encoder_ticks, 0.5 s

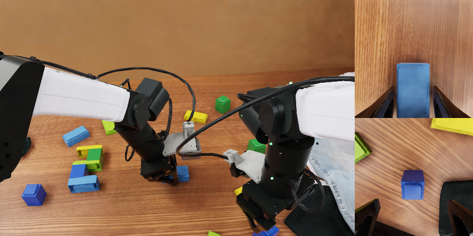R joints 13 79 47 -61 0 -19, 193 -202 75, -5 -2 -100, 54 -84 -2, 69. L joints -32 123 81 -35 21 55, 345 -34 14, 0 -42 -91, -100 -2 1, 43. Camera -56 -36 543, 75 -3 -66, -6 -100 -3
2201,2946,2582,1360,2050,1829,69,1688,3449,2973,1654,2281,2670,43

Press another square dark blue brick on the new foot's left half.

2203,2945,2463,1519,2049,1829,70,1696,3409,2995,1621,2282,2677,63
